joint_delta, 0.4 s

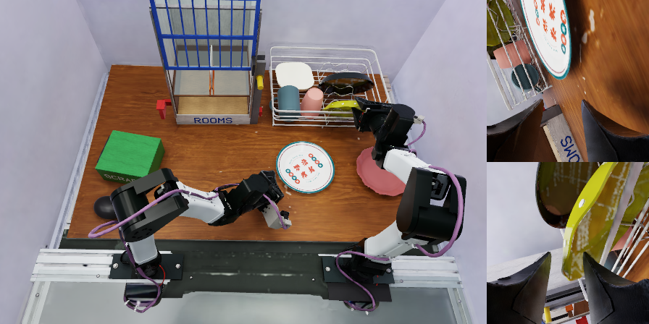R joints -10 92 48 27 -10 87, 473 -323 180, 96 0 -29, -29 0 -96, 35. L joints -62 100 38 31 -8 86, 260 -50 58, 53 -68 -50, -30 40 -86, 41. Camera -168 68 934, 49 -3 -87, 1 -100 5

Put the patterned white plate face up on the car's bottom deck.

R500500501500500500501 L499503520507523514501
